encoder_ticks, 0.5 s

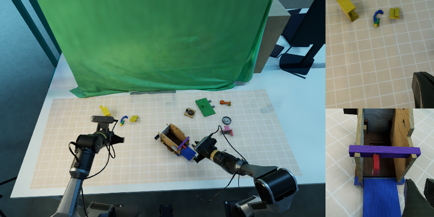R joints 22 87 -21 -30 -29 9, 298 -123 84, 65 51 -57, 68 -72 12, 17. L joints -12 61 -62 0 60 0, 276 258 253, 54 -7 -84, -14 -99 0, 0. Camera -112 33 1027, 56 0 -83, -2 -100 -2
2295,3040,1807,1709,1715,2147,17,1914,2742,1344,2050,2736,2047,0

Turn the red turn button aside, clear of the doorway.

2284,3056,1852,1682,1604,2167,16,1914,2742,1346,2051,2732,2045,0
